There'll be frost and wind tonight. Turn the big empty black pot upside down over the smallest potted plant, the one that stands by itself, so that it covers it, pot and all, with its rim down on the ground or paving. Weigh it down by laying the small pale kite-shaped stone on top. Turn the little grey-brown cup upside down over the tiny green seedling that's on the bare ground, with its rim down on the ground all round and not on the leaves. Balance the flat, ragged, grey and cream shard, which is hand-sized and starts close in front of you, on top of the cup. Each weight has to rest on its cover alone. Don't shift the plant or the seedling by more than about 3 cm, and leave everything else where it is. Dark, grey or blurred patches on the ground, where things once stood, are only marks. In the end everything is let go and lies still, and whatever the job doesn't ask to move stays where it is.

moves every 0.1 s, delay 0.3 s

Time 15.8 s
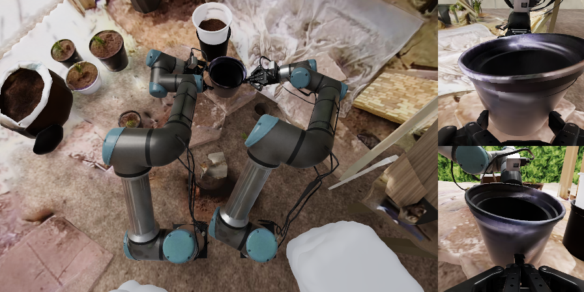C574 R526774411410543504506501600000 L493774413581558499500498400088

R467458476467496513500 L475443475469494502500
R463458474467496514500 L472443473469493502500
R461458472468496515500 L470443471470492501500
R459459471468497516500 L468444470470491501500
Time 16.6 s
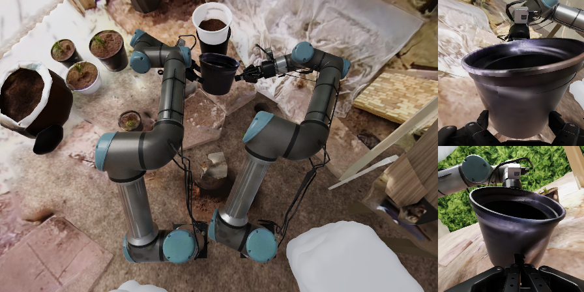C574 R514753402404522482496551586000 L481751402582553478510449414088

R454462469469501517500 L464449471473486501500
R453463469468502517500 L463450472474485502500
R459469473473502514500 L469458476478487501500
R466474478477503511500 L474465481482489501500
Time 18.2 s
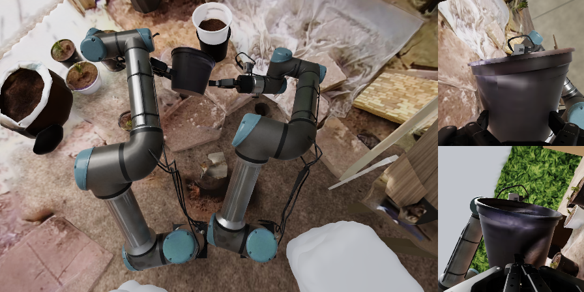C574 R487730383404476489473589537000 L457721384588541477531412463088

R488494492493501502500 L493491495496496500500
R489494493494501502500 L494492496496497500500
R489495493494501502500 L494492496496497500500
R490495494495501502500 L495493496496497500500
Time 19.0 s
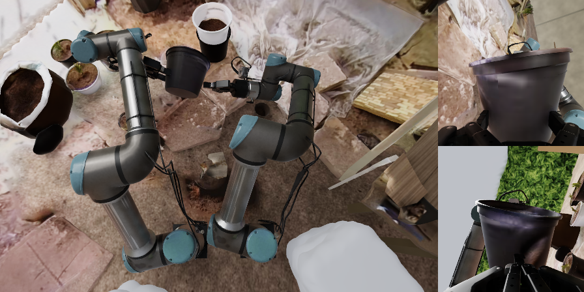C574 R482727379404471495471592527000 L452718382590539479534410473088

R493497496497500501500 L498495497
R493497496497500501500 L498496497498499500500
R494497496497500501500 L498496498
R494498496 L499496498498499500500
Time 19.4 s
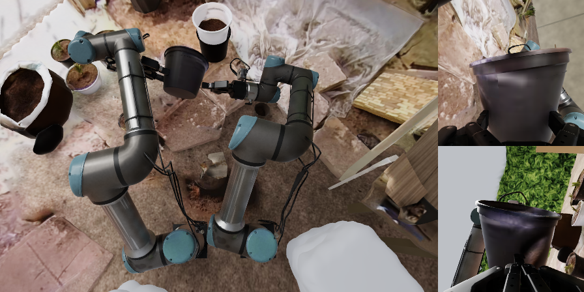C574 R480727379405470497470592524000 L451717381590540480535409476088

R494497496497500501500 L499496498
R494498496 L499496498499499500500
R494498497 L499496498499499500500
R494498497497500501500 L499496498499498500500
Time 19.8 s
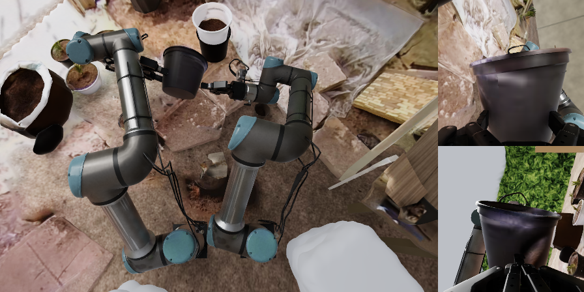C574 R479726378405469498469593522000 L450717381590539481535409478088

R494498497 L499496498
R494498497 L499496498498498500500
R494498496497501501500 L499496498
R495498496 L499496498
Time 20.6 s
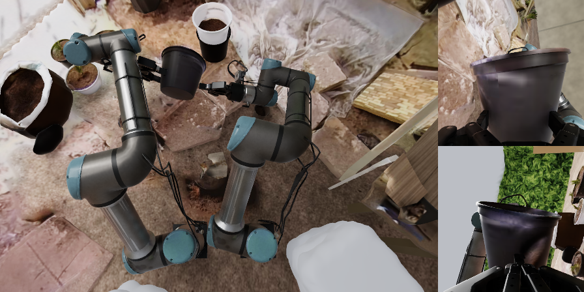C574 R478726377405468500469593519000 L449716380590539482536409481088

R497499498 L502498500
R497499499 L502498500
R497500499 L502498500
R498500499 L502498500
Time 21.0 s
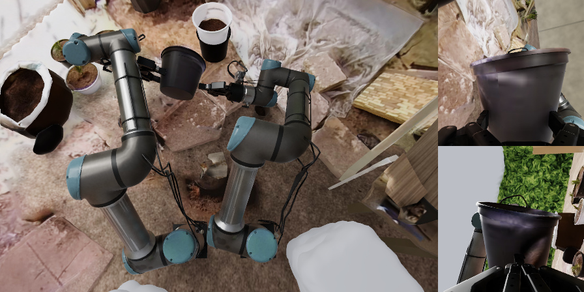C574 R478725377405468500468593518000 L448716380590539482536408481088

R493498496497500501500 L497496498498498500500
R488496493493501501500 L492494495496496501500
R483495490490502502500 L488493493494494501500
R480494488488503503500 L485492492492493501500
R479493488487503503500 L484492492492493501500
R478494488487503503500 L483493492491492501500
R478495488486503502500 L483493491491492501500
R477495488486503502500 L482494491491491501500
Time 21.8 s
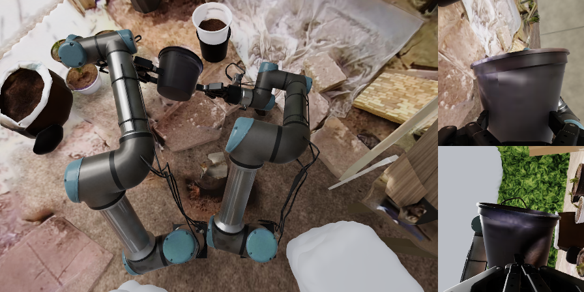C574 R475724375406467504467594512000 L446715378591539484537408487088

R477496488486503502500 L481495491491491501500
R478496489487503501500 L482495492492491501500
R477497489486502501500 L482497492492491502500
R477498489486502501500 L482498492492491502500
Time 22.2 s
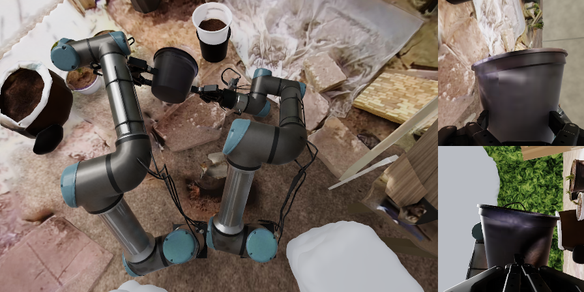C574 R470723372407466511466594503000 L441713376592538487538408497088

R476499489486502500500 L481499492491491502500
R476500489485503500500 L481500491491490502500
R478500490486502500500 L482501492491491501500
R478501490486502500500 L482502492491491501500
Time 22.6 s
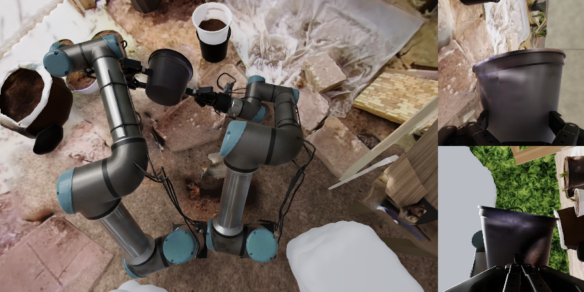C574 R465722370407467517465593493000 L436713375592539492539408506088

R477502490486502499500 L481503492491491501500
R477503491486502499500 L481504492491491501500
R476503491485502498500 L480505492491490502500
R478503491487502499500 L482505493492491502500
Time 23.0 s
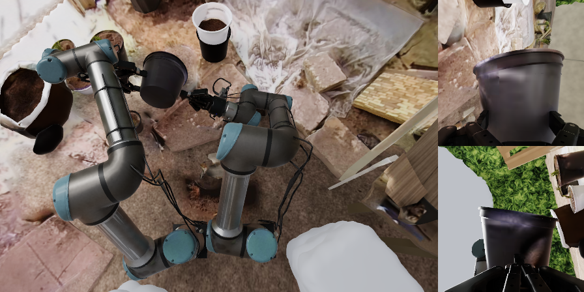C574 R460723368408469523465592483000 L431714373592539496539409516088

R478504492487501498500 L482506494491491502500
R478505492487501498500 L482507494491491501500
R478505492486501498500 L481508494491491501500
R478506492486500497500 L481508493490491501500
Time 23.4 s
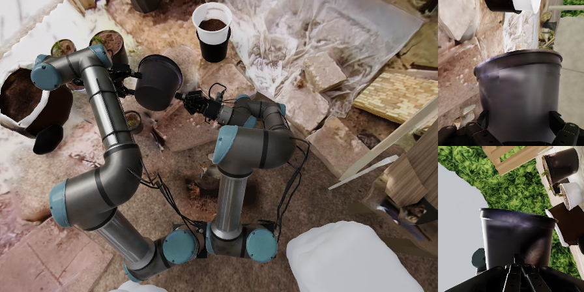C574 R455723366408473528466590473000 L426715371592540501538411526088

R479506492486500497500 L481508493491491501500
R479506493487500497500 L481509493490491501500
R479507493487500496500 L481510494490491501500
R479507494487500496500 L481510494490491501500
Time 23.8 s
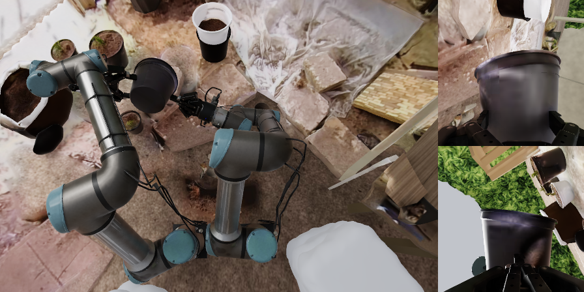C574 R450725364408478532467587463000 L422717370591541505537414536088

R479508494486500496500 L481511494490491502500
R479508494486500496500 L482510494490492502500
R479508494486499496500 L482511494490492502500
R479509495487499496500 L482511494490492501500
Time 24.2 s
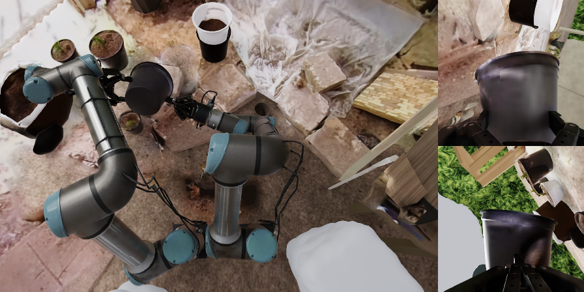C574 R446726363407485534470583454000 L417719368590542509534418546088

R479509495487499495500 L482512494490492501500
R479509495487499495500 L482512494489492501500
R480509495487498495500 L482512494490493501500
R480509495487498495500 L482513494489493501500
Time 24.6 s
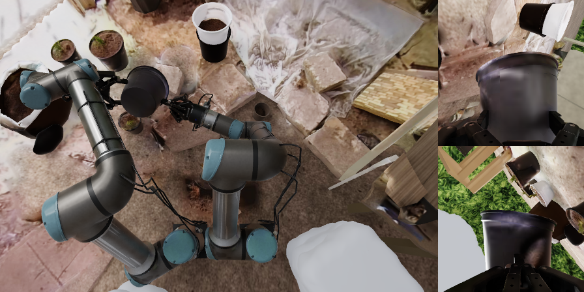C574 R441728362407492535472579445000 L412722367589544512531422555088

R479509495487498495500 L482513495489493501500
R479509495486498495500 L482514495488493500500
R479509495486498495500 L482514495488493500500
R480508495487498495500 L483514495489493500500
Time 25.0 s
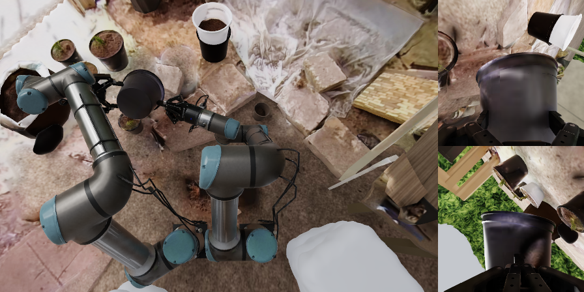C574 R437730362406500535476573436000 L407725365588546514528427563088

R480508495487498495500 L483513496488494501500
R479508495487497495500 L482513496488494501500
R479508495486497495500 L482513496487494501500
R478508495486497495500 L481513496487494500500
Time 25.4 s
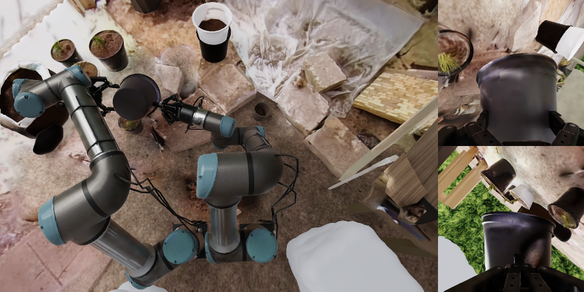C574 R432732361406508534480566428000 L402728364587547515524434571088

R481507496488498495500 L484512496488495500500
R481506496488498495500 L485511496488495500500
R482505497488498496500 L486509497488495500500
R482504497488497496500 L486508497489496500500
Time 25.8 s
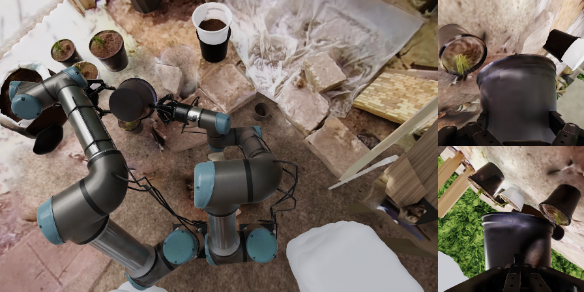C574 R428734360406515531484559421000 L397731363586549515520441579088

R483504497488497496500 L487508497489496500500
R484504497489497497500 L488507497490497500500
R485503497490498497500 L489507497490497500500
R486503497491498497500 L490506498490497500500
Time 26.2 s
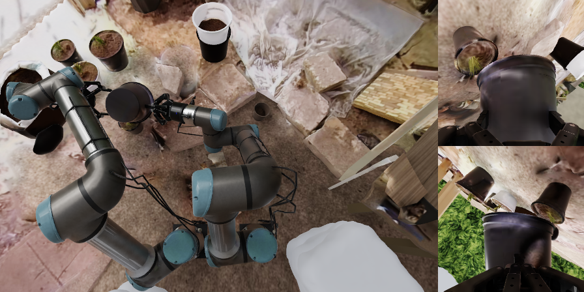C574 R424736360406522527487551415000 L393734362585550514516449585088

R487502497491498498500 L491505498490498500500
R488501497491498498500 L492504498491498500500
R488501497492498499500 L493503499491499500500
R489501498492498499500 L494502499492499500500
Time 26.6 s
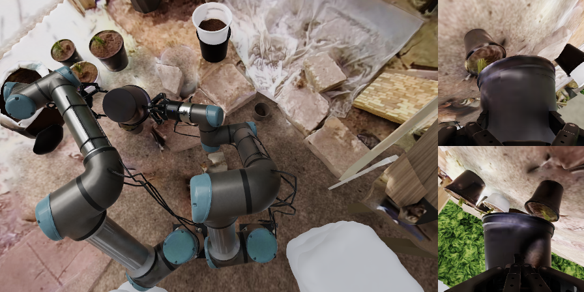C574 R421737360407527524490543410000 L390735362585552512514456589088

R490501498493499499500 L494502499493499500500
R491500498493499499500 L495502499493499500500
R491500498494499499500 L496502499494499500500
R492500498495499499500 L497501499494499500500
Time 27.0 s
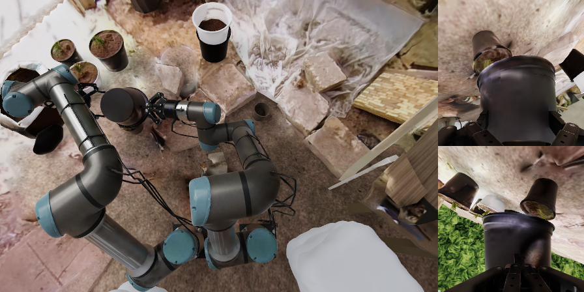C574 R419737360407530521491537407000 L388736361585552510513463592088

R493500498495499499500 L497501499495499500500
R493500497496499499500 L498501499495499500500
R493500497495499499500 L498501499495500500500
R493499498494499500500 L498501500494500500500
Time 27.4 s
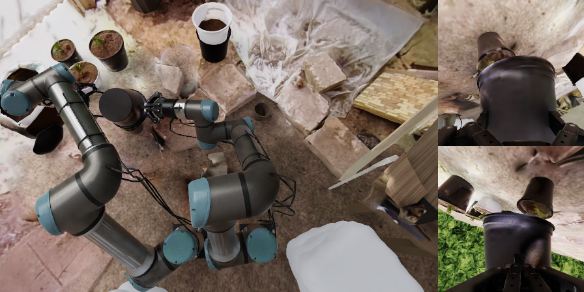C574 R417738360407532519492532406000 L386737361584553508511467594088

R493499498493499500500 L498500500493500500500
R493499498493499500500 L498500500492500500500
R494499498492498500500 L498500500492500500500
R494499498492498500500 L499500500491500500500
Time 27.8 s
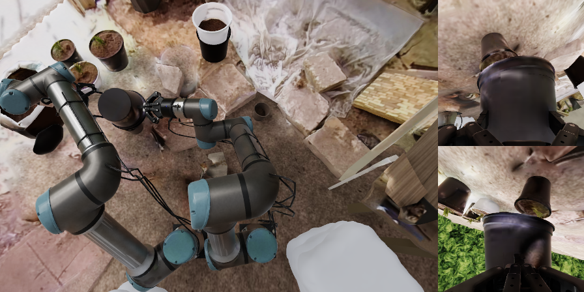C574 R416738360407533517492528404000 L385737361584553507511471595088

R494499498492498500500 L499500500491500501500
R494499498492499500500 L499500500491500501500
R494499498493499500500 L499500500493500501500
R495499498495499500500 L500500500495500500500
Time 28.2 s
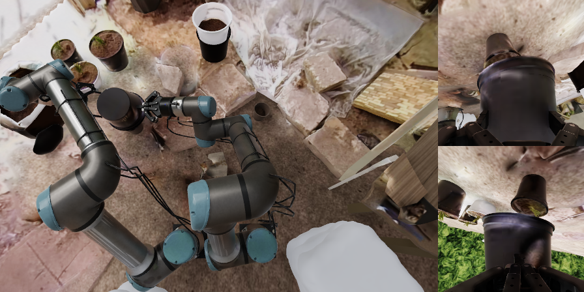C574 R415738360407535514493522403000 L384738361584554503510478597088

R496499498497499500500 L501500500497500500500
R497499498 L502499500
R498499498 L503499501
R498499498 L503499501
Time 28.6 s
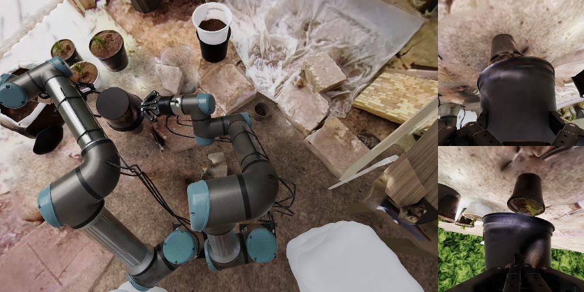C574 R414738360407536512494516401000 L383738361584555501510484598088

R498499498 L503499501
R498499498 L503499501
R498499498 L503499501
R497505498 L502505500
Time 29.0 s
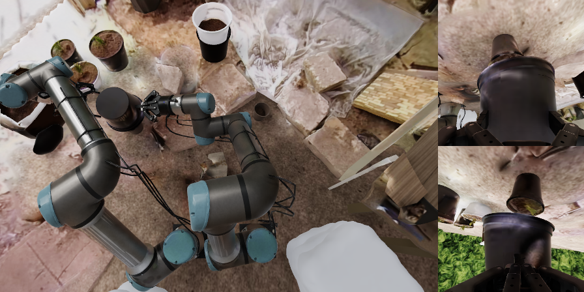C574 R414738360407536511494515401000 L383738361584555500510484598088

R497511497499500501500 L502510500499500500500
R497513497 L502513500
R497519497 L502517499498500501500
R497522497498499502500 L502519499
R497524497 L502521499
R497525497 L502521499
R497522497 L502518500
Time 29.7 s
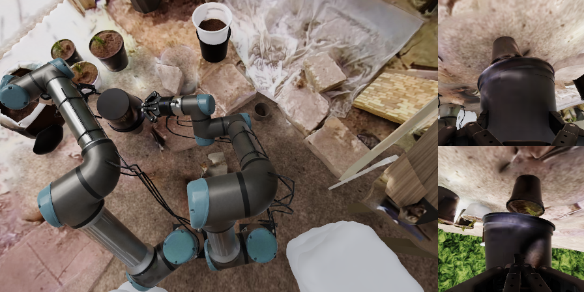C574 R414740360407535512493515401000 L383741361584555500509485598088

R498522497 L503518500
R498523497 L503519500
R498524497 L503522500
R498526497 L503523500
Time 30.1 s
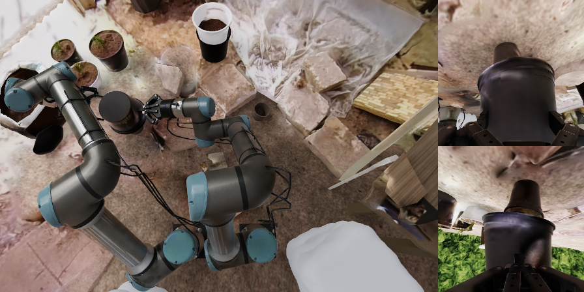C574 R414746360407534511494514401000 L383746360583556500509486599088

R498526497 L503524500
R498522497 L503520500
R498522498 L503520500
R498522498 L503520500
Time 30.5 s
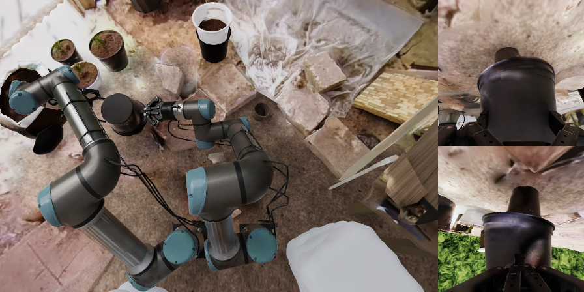C574 R414751360407534511494514401000 L383751360583556500510486599088

R498524498 L503522501
R498525498 L503523500
R498524497 L503522500
R498525497 L503523500
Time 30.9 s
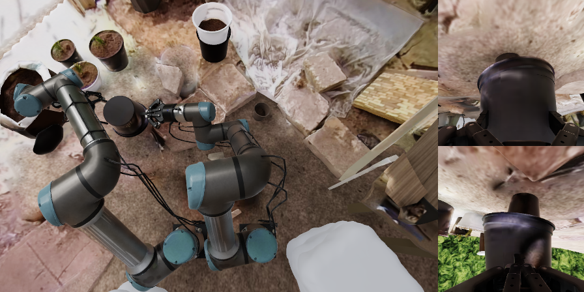C574 R414756360407534511494514401000 L383756360583556500510486599088

R498525497 L504523500
R499526497 L504524500
R498522498 L504520500
R498522498 L503520500
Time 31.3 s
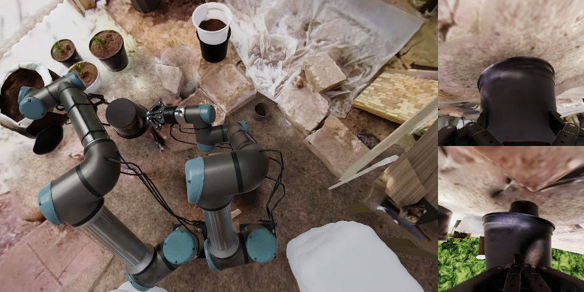C574 R414761360407534511494514401000 L383761360583556500509486599088

R498522498 L503521501
R499518498 L503517501
R499517498 L503516501
R499515497 L504514500
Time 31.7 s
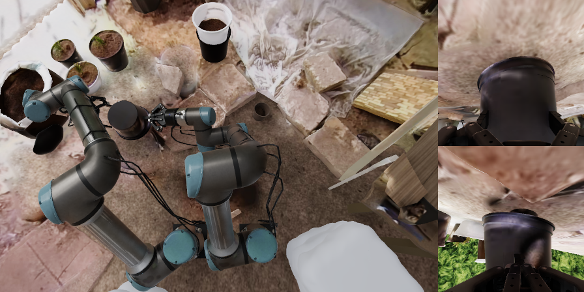C574 R414767360407534511494514401000 L383766360583556500509486599088

R499513497 L504512500
R498511497 L504510500
R498508498 L503507501
R498506498 L503505501
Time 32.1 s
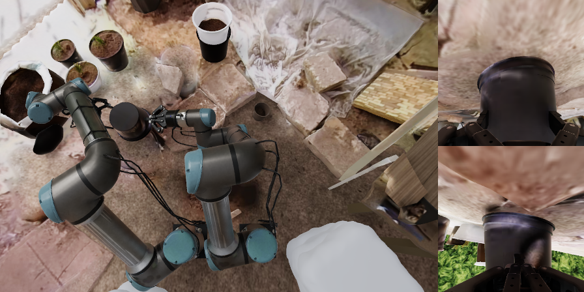C574 R414770360407534511494514401000 L383770360583556500509486599088

R499505498 L503503501
R499504498 L502502501
R501503498 L500502501
R503502497 L498502501
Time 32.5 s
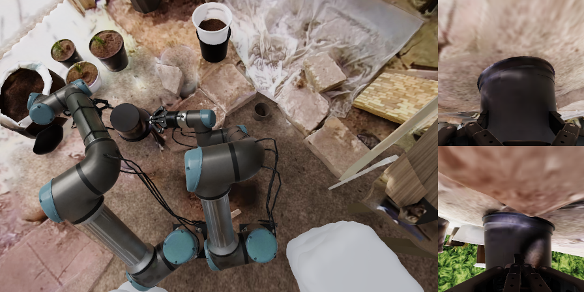C574 R414772360407534511494514401000 L383772360583556500509486599088

R508498497 L494498501
R512494497 L490493502
R521478498499500493514 L482476502500501508500
R528464497498500486508 L476461502500501515500
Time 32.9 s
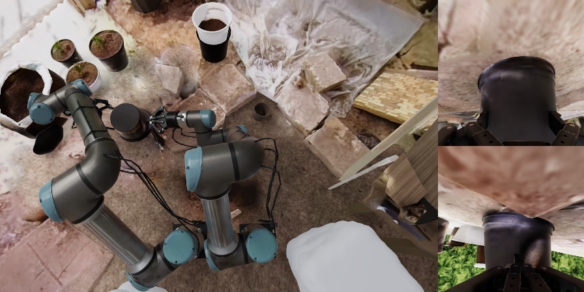C574 R414773359407534510494514401000 L383772360583555500510486599088

R534453497497500479517 L471449502500500521500
R538445495496500474517 L468438502501500526500
R541442494496500472516 L467434503501500528500
R542438493496500471516 L467432503501500530500
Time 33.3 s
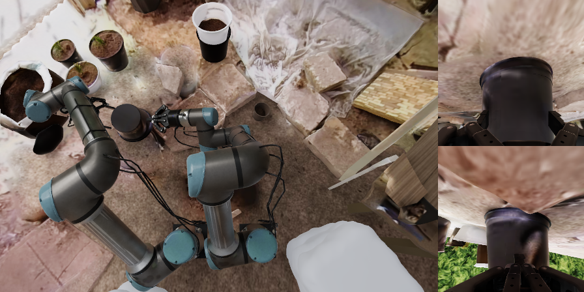C574 R418768359408538510495513401005 L379769361581559499511487599088

R543437493496500470520 L467431503501500530500
R544436493496500470518 L467430503502500531500
R544435493496500470520 L467430503502500531500
R543435492496499470518 L466429503502500531500
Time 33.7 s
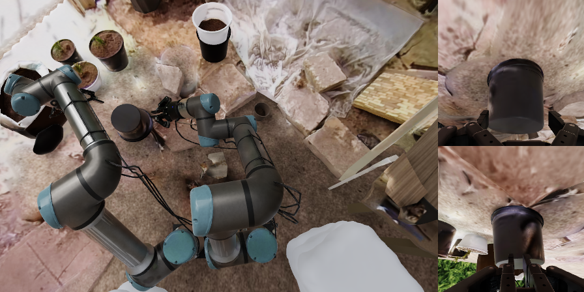C574 R427754359419558509497511401020 L371754361566575498514490599088

R533450493497499477512 L474445503502500523500
R523466494498499485509 L482461502501500516500
R513480496499500491500 L490476501501500509500
R506490497500500496500 L496487501501500505500
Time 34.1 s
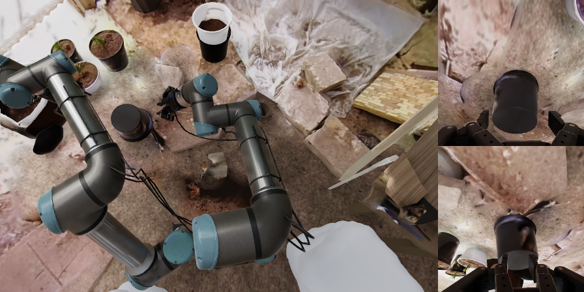C574 R437739359436576507499509400037 L363739361545590499516494599088

R503496499 L498492501
R501498499 L500495501
L500496501
L500498500
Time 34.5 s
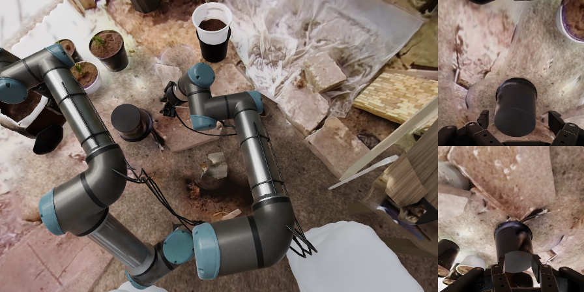C574 R441733358444582506501508400043 L360732362535594499516495599088

L500499500
hold
hold
hold
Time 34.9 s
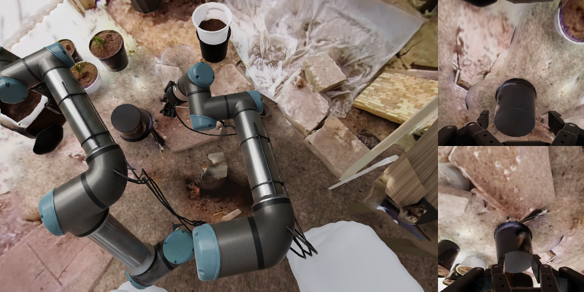C574 R442732357444583506501508400043 L360731362534594500516494598088

hold
R514509508500501498500
R551528527502503492500
R608555550503505485500
R602552546503505486500
R652572554502506479500
R621557538501504484500
